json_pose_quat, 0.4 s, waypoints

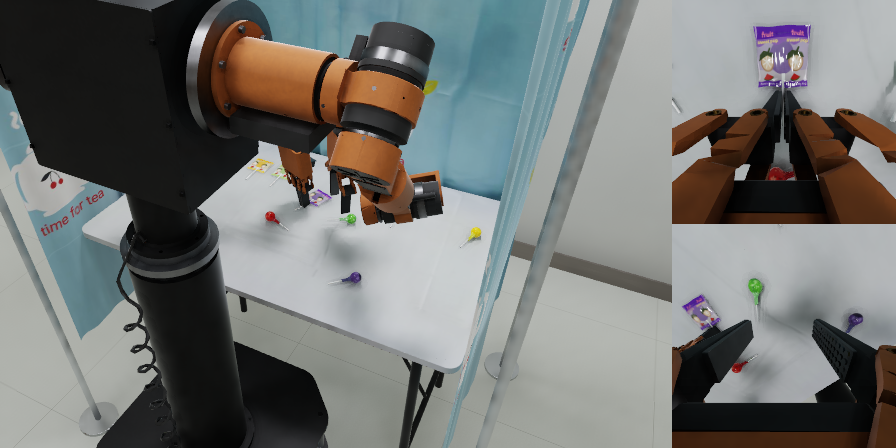R 427 -124 116, 0 0 -100, -72 -70 0, 66. L 512 19 18, 16 -6 -98, -37 -93 -1, 3. Camera -544 -562 902, 71 33 -63, 43 -90 1
{"right": {"position": [0.427, -0.124, 0.116], "rotation": [0.001, 0.922, -0.388, 0.002], "gripper": 0.066}, "left": {"position": [0.512, 0.019, 0.018], "rotation": [0.014, 0.978, -0.190, 0.087], "gripper": 0.003}}

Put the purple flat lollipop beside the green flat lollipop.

{"right": {"position": [0.425, -0.127, 0.116], "rotation": [-0.002, 0.921, -0.390, -0.004], "gripper": 0.068}, "left": {"position": [0.512, 0.018, 0.031], "rotation": [0.012, 0.978, -0.190, 0.086], "gripper": 0.000}}
